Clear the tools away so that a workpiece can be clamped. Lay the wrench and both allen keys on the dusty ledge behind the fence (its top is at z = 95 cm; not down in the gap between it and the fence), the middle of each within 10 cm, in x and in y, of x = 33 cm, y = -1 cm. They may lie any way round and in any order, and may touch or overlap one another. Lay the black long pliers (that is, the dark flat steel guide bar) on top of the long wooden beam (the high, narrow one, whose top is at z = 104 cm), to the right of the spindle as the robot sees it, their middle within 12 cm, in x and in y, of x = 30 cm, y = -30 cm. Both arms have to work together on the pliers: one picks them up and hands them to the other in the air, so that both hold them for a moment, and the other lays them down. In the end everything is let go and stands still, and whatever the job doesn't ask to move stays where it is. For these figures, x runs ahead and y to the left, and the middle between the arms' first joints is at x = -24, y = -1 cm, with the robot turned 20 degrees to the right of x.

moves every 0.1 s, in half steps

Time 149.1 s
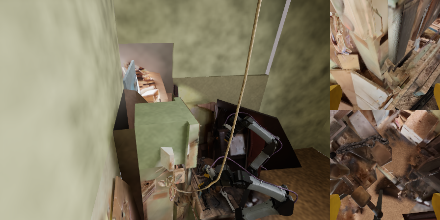C526 R637707529459587529556499583093 L556709419432556548558501581093

L513526501501490494460
L526550499502480492460
L549584508501476487460
L560592511502474489460
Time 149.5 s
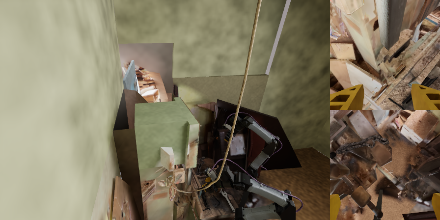C526 R637707529459587529556499583093 L562719421435561545557499582046

L565602519502478492460
L565608522501480494480
L565608529500488500500
L564604532499492503500
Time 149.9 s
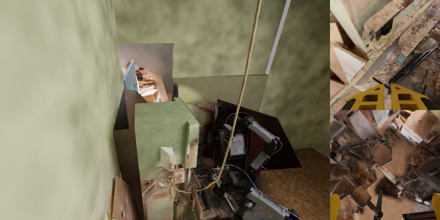C526 R637707529459587529556499583093 L580744428444570543560499580003

L565600536498498508500
L565600541498502511500
L572600543496508515500
L577600547498512518500
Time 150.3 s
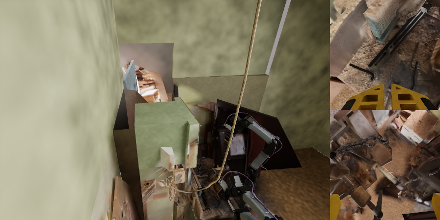C526 R637707529459587529556499583093 L597765434450575543573510568003

L582596544497518521500
L585594542498520523500
L570580537502518521500
L560570537504514517500
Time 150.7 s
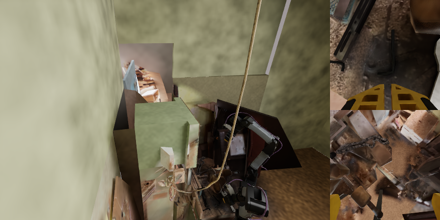C526 R637707529459587529556499583093 L612785436450576541583529548003

L536554529508506509500
L521544524509502503500
L502526511505500504500
L488516493500498507500
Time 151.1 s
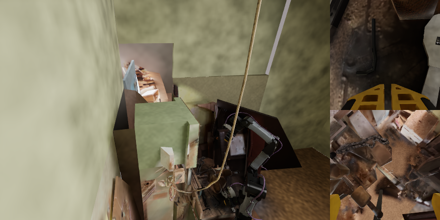C526 R637707529459587529556499583093 L615794437450576541584531545003

L487504492498498508500
L487500492498498508500
L487498494498498508500
L488498496500498507500
L488498496500498507500
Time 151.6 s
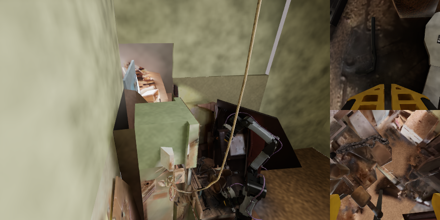C526 R637707529459587529556499583093 L615794437450576541584531545003

L489498495498500508500
L488498493498500508500
L489498495499500506500
L492498496
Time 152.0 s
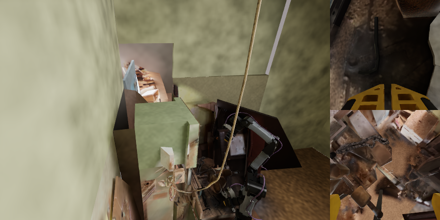C526 R637707529459587529556499583093 L614794437448575541583533545003

L496498498
hold
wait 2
L504510507503500498500
L509520513508500497500
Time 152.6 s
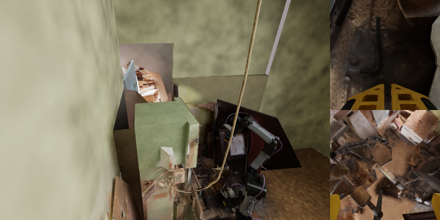C526 R637707529459587529556499583093 L614794437448575541583534545003

L506524508503500498500
L504520507
L504512507
L503512505503500498500
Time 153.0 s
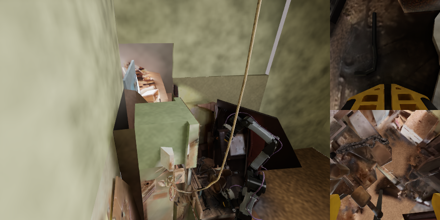C526 R637707529459587529556499583093 L614797437447574541583534545003

L503512501
L503510498499498498500
L511506498497496499500
L518502495496494501500
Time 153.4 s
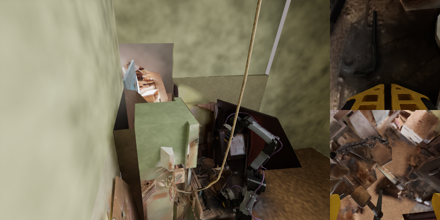C526 R637707529459587529556499583093 L614798437446574541582535545003

L533502499496494501500
L540502499496492498500
L541502497497492499500
L536500493497492499500
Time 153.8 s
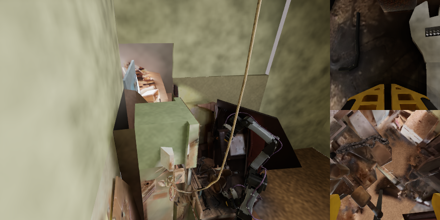C526 R637707529459587529556499583093 L620798438447574541583535545003

L534502494496492501500
L533502495496492501500
L526500495494494502500
L516498492494496502500
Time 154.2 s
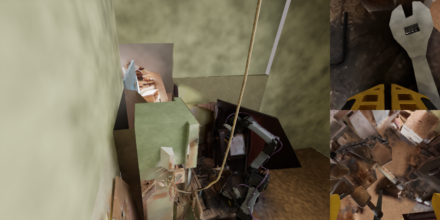C526 R637707529459587529556499583093 L626798439447574542583534545003

L497480488491498504500
L483466485489498505500
L488454489497494502500
L496448493503492501500
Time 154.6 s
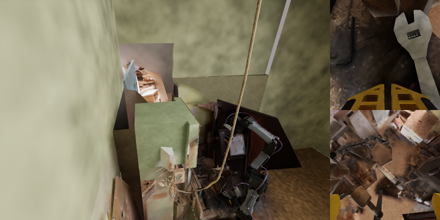C526 R637707529459587529556499583093 L626793439447574542582534545003

L510450493519482497534
L524448496538474492534
L541454497557470484519
L546460493568468479500
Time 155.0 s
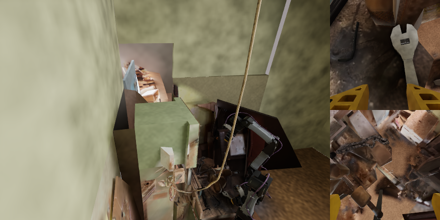C526 R637707529459587529556499583093 L632787439448568551581521555035

L539474491560474479500
L531484489550480481500
L516492492528488491500
L508494494511496498500
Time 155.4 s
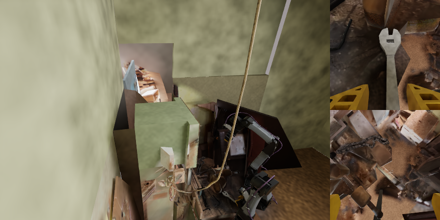C526 R637707529459587529556499583093 L638786438451561562578500562036

L502494496
L501494497
L499494498
L498494497
L498494497
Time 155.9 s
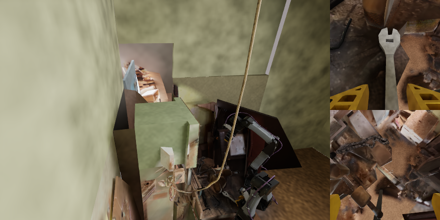C526 R637707529459587529556499583093 L638786437451560563578499562036

L498494497
L498496497
L496498498
L496500498
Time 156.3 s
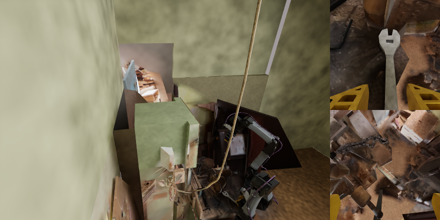C526 R637707529459587529556499583093 L638786437450560562578500563036

L496500498
hold
hold
hold
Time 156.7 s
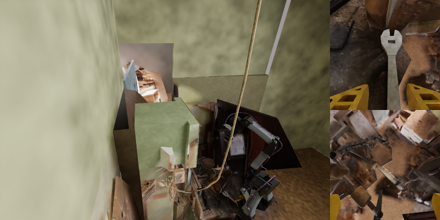C526 R637707529459587529556499583093 L638785437449560562578501563036

hold
L516522513504500495500
L530546528507498488500
L529560526507498486500
L525560524509500484500
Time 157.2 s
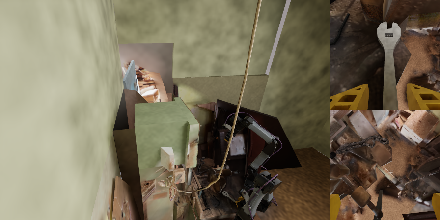C526 R637707529459587529556499583093 L639792438448559562578502563036

L513552516507500488500
L501550509503500493500
L492534506501500497500
L487522502499500498500
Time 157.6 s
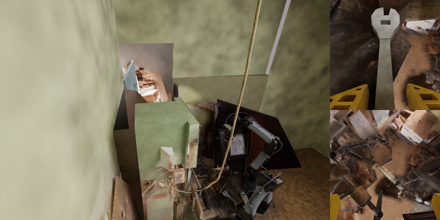C526 R637707529459587529556499583093 L640798439449559562577500563036

L489514502
L493518500
L493520497497500499464
L493520497496500498464
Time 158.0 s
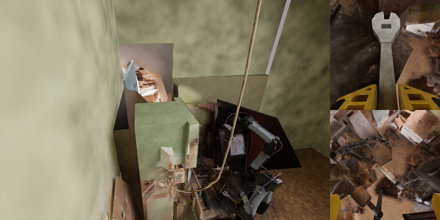C526 R637707529459587529556499583093 L639798440448556564578501563018

L501518494494500494483
L504516492492500496483
L504518492492500496483
L503518493492498496490
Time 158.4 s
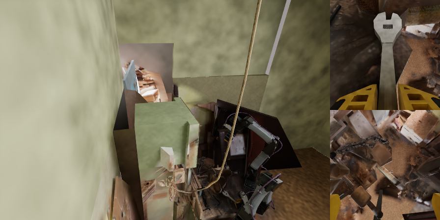C526 R637707529459587529556499583093 L639798440448556564578501563017

L502490492491498497490
L501464490487496499490
L507456486487498494490
L513452484490502492490
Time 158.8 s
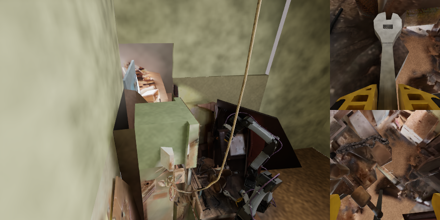C526 R637707529459587529556499583093 L640795440448558562578502563017

L510452486496510498490
L505450489498516504490
L502458496501512502490
L497468499501510502490
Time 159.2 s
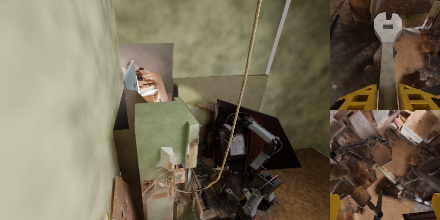C526 R637707529459587529556499583093 L644788439454560565581498559017

L489482498501506504490
L488488496500506507490
L489492498500504507490
L490492499501504504490
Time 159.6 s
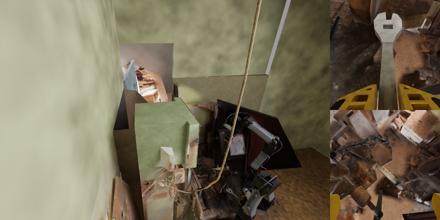C526 R637707529459587529556499583093 L644787439454560565581498558017

L490492499501504504490
L490492499501504504490
L493492500
L497492502
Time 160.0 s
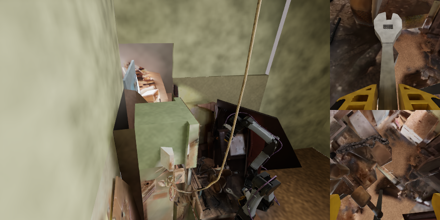C526 R637707529459587529556499583093 L643787438454560566582500557017

L497494502
L497496502
hold
hold
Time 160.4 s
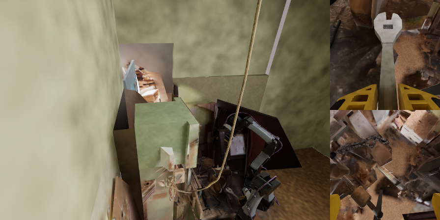C526 R637707529459587529556499583093 L642786438455559566583500556017

hold
hold
L485472510501514516490
L471444517501528533490
L451428523502530532490
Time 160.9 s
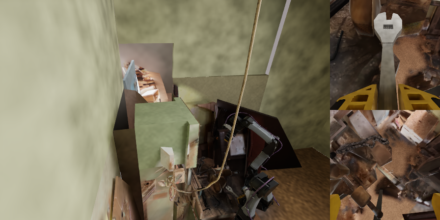C526 R637707529459587529556499583093 L641783439455557569585504552017

L437424525502526528490
L425442524496514508490
L423456525491506487490
L417460534498498475490
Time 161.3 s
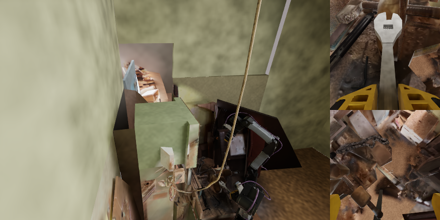C526 R637707529459587529556499583093 L622771441453555569585508552017

L416460539503498469490
L420454546511504476490
L426444554519510482490
L428434558526520492490
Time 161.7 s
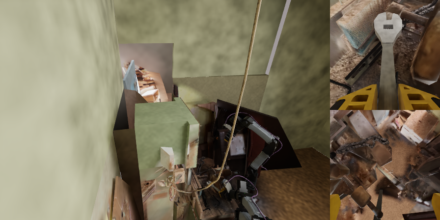C526 R637707529459587529556499583093 L602766440447558561576500566017

L426426562533526499490
L422426557534534508490
L419426559537540516490
L413418553539548527490
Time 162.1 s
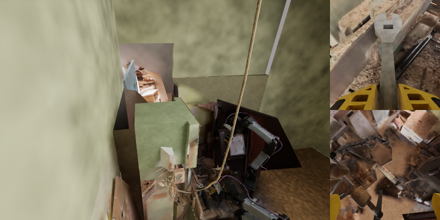C526 R637707529459587529556499583093 L581766436443560556569500572017

L406410550539554537490
L393392542541564554490
L380374537539572570490
L371374526538580585490
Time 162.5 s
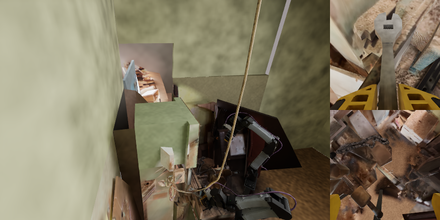C526 R637707529459587529556499583093 L565770429445560558572499569017

L361368518535586599490
L362388517530586607490
L368404518524586612490
L387438537517576602490
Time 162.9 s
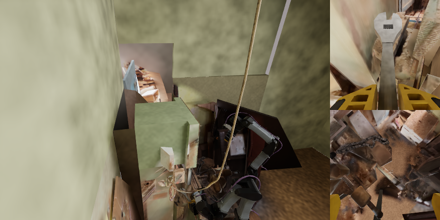C526 R637707529459587529556499583093 L541772423450544575585511551017

L406466550512566586490
L427498578506546559490
L439522596500532536490
L459526609498518511490
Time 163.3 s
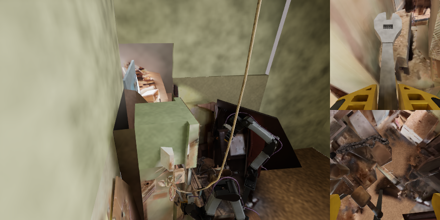C526 R637707529459587529556499583093 L531782431457542580590524536017

L467528601498506494490
L471516589501500487490
L475516582505498482490
L480518578506498479490
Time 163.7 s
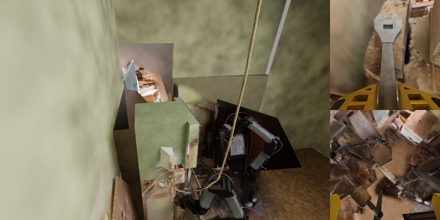C526 R637707529459587529556499583093 L528789443460554574591519536017

L483518579506498477490
L480514578509498477490
L479508577511496481490
L477502573512494485490
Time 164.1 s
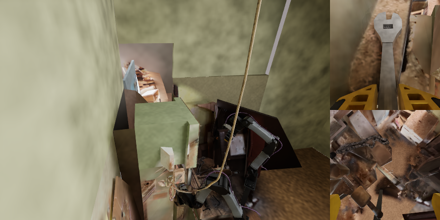C526 R637707529459587529556499583093 L526793452463561570591511539017

L481508565510492486490
L484512563511496491490
L486514562511500495490
L499512549512506497490
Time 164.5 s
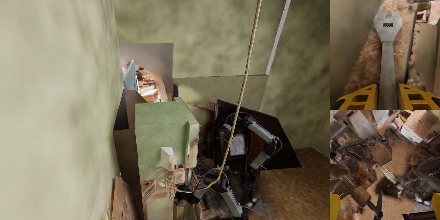C526 R637707529459587529556499583093 L523794458461562568590509542017

L509508539512512499490
L512508528512512499490
L511508527512512499490
L511508527513512498490
L511508527513512498490
L511508527512512499490
L511508527512510499490
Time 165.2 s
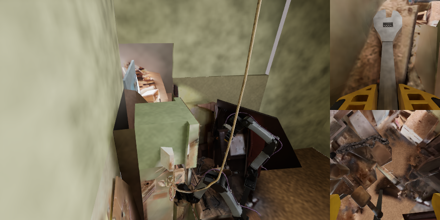C526 R637707529459587529556499583093 L523794460461561569590510542017

L509506525512510499490
L511502519509510496490
L510498515508508497490
L508496509505506497490
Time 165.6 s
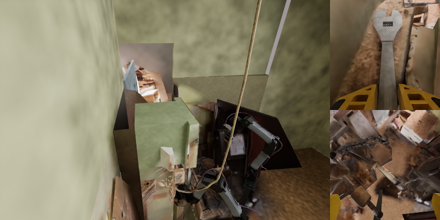C526 R637707529459587529556499583093 L524795462463560571591509540017

L507496507503504498490
L504496507
L503496505
L501496504
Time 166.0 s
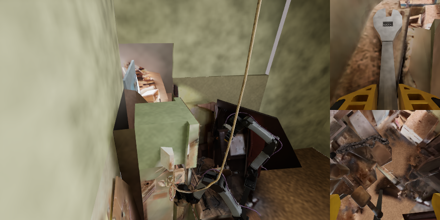C526 R637707529459587529556499583093 L524796463464559572592508539017

L499496503
L498496501
L497496499
L497496499
L497496499
L497496499
L497496499
L497496499
L497496499
L497496499501500502514
L497496499501500502514
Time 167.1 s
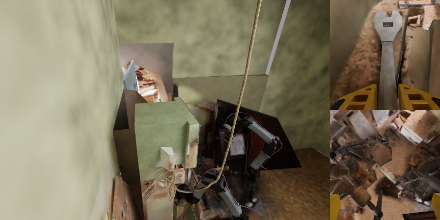C526 R637707529459587529556499583093 L525795463465559573592507538023

L497496499501500502512
L497496499
L491474504504500507500
L486450507508502512500
L496446498511508512500
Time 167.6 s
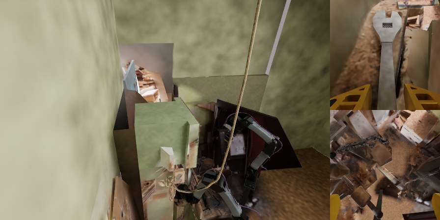C526 R637707529459587529556499583093 L525795463466559573592507538029

L504444488514514514500
L509446477516516516500
L511456466514516517500
L509456463513514523500
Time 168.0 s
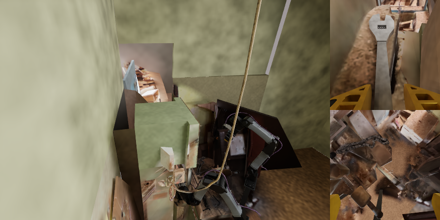C526 R637707529459587529556499583093 L528793460470555578594504534029

L507448467512512528500
L503436465511510534500
L501430461511510538500
L499426445511508541500
